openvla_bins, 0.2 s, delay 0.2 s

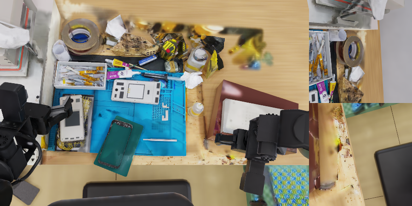R 243 129 776, -6 25 97, -97 -23 0, 107. L -273 -26 674, 10 -63 77, 99 15 -1, 107. Camera 852, 5 -27 -96

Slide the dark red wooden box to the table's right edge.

128 123 134 128 128 130 255 128 128 128 128 128 128 255
